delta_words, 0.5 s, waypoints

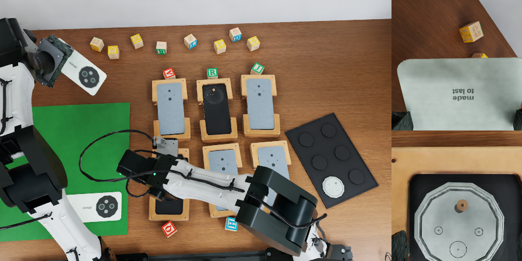R -70 866 233, 0 90 44, 100 0 -1, 61. L -354 757 500, 16 77 62, 60 -58 56, 73. Camera 916, 0 93 36, 100 0 0

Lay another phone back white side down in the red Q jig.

R right 21 up 85 away 48 tipnear 17 cw 18 tipleft 20 close 1 L right 139 up 41 near 2 tipaway 29 cw 35 tipleft 8 close 11
